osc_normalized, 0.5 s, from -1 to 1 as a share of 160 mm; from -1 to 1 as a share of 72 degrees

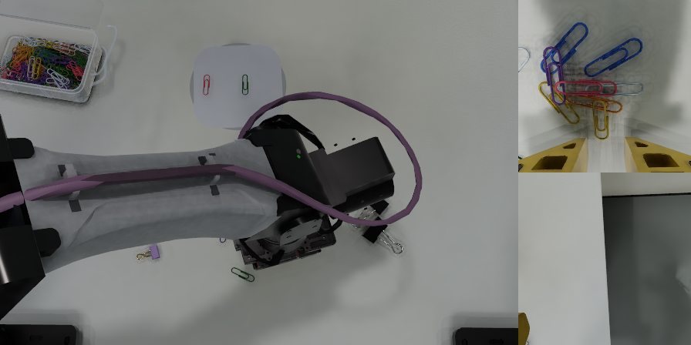R 277 -358 314, 46 -1 -89, 1 -100 1, 94. L 130 -17 19, 0 -1 -100, 27 -96 1, 20. Camera -3 -3 695, 31 2 -95, 1 -100 -1

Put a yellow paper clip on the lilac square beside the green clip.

[0.000, 0.000, 0.000, 0.000, 0.000, 0.000, -1.00, -0.004, -0.002, 0.007, -0.005, 0.002, 0.001, 0.96]
